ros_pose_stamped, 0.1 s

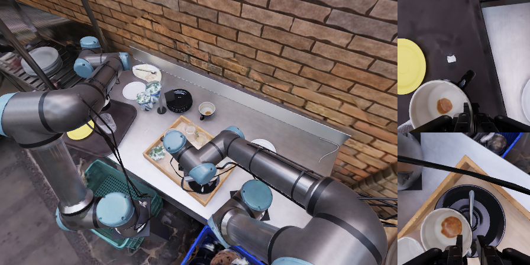R 155 -54 103, 3 -23 -97, 2 97 -23, 23. L 620 406 122, -14 13 -98, 78 -60 -19, 6. Camera -188 -47 1000, 51 -3 -86, -9 -100 -2
right_pose: {position: {x: 0.1549, y: -0.0541, z: 0.1034}, orientation: {x: 0.006, y: 0.993, z: -0.115, w: 0.015}}
right_gripper: {position: 0.0226}
left_pose: {position: {x: 0.6198, y: 0.4062, z: 0.1225}, orientation: {x: -0.894, y: -0.438, z: 0.033, w: 0.088}}
left_gripper: {position: 0.0062}

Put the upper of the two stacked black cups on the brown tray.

right_pose: {position: {x: 0.1552, y: -0.0539, z: 0.1034}, orientation: {x: 0.006, y: 0.993, z: -0.115, w: 0.015}}
right_gripper: {position: 0.0223}
left_pose: {position: {x: 0.6197, y: 0.4254, z: 0.0682}, orientation: {x: -0.894, y: -0.437, z: 0.042, w: 0.086}}
left_gripper: {position: 0.0003}
